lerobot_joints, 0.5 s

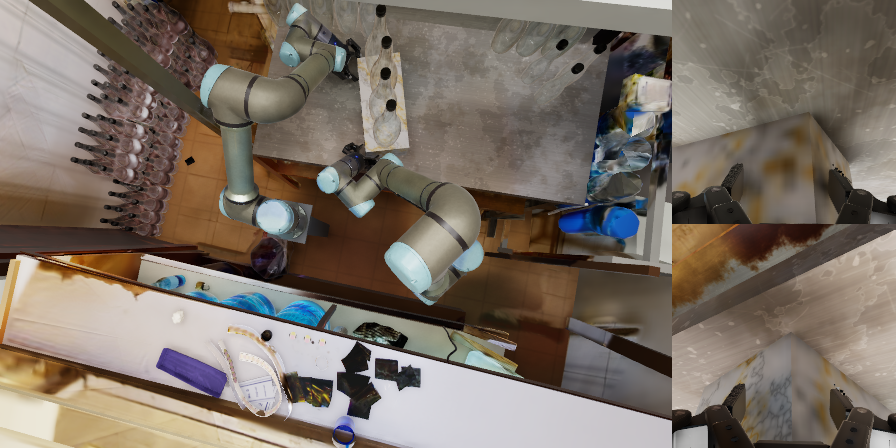R joints 145 -71 125 -151 -132 81, 317 50 62, 58 -31 -75, 47 88 0, 70. L joints 82 -48 89 -122 -143 101, 632 146 55, -20 -77 -60, 97 -25 0, 71. Camera -26 -5 1282, 4 11 -99, 19 -98 -10
{"right_j1.pos": 144.6, "right_j2.pos": -70.5, "right_j3.pos": 125.2, "right_j4.pos": -150.9, "right_j5.pos": -131.6, "right_j6.pos": 81.1, "right_grip.pos": 80, "left_j1.pos": 81.6, "left_j2.pos": -48.5, "left_j3.pos": 89.2, "left_j4.pos": -122.3, "left_j5.pos": -142.8, "left_j6.pos": 101.2, "left_grip.pos": 81}

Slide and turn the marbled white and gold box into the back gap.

{"right_j1.pos": 144.1, "right_j2.pos": -69.7, "right_j3.pos": 124.0, "right_j4.pos": -149.9, "right_j5.pos": -131.8, "right_j6.pos": 82.1, "right_grip.pos": 80, "left_j1.pos": 81.5, "left_j2.pos": -48.8, "left_j3.pos": 89.8, "left_j4.pos": -122.8, "left_j5.pos": -142.8, "left_j6.pos": 101.1, "left_grip.pos": 81}
